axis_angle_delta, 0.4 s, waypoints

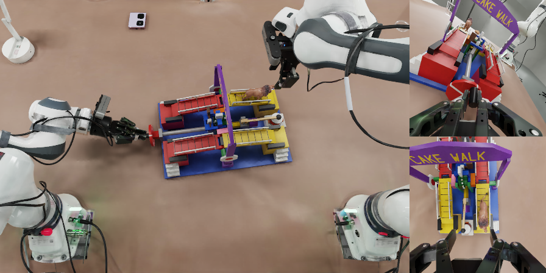R 393 -198 265, -7 18 -98, 99 14 -4, 66. L 263 247 88, -11 -93 -36, -84 -10 53, 17. Camera -94 15 1027, 35 1 -94, 1 -100 -1

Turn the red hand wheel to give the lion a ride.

right position: 0.0 0.0 0.0; rotation: -0.94 0.34 0.04 0.1; gripper: 6.6
left position: -2.2 -0.2 0.1; rotation: -0.46 -0.54 0.71 1.9; gripper: 0.0
